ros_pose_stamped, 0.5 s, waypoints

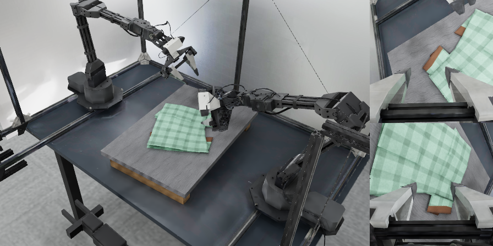R 5 -120 214, 0 74 -68, 53 57 63, 48. L 93 5 278, 11 -74 -67, -88 24 -41, 48. Camera -827 -729 989, 60 50 -62, 64 -77 0
right_pose: {position: {x: 0.0052, y: -0.1198, z: 0.2137}, orientation: {x: -0.252, y: -0.880, z: -0.388, w: 0.110}}
right_gripper: {position: 0.0481}
left_pose: {position: {x: 0.0934, y: 0.0052, z: 0.2782}, orientation: {x: 0.490, y: -0.770, z: 0.373, w: 0.166}}
left_gripper: {position: 0.0475}

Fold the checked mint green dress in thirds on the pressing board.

right_pose: {position: {x: 0.0204, y: -0.1266, z: 0.1864}, orientation: {x: -0.064, y: -0.967, z: -0.238, w: 0.061}}
right_gripper: {position: 0.0423}
left_pose: {position: {x: 0.1259, y: -0.0331, z: 0.2300}, orientation: {x: 0.410, y: -0.859, z: 0.250, w: 0.179}}
left_gripper: {position: 0.0400}
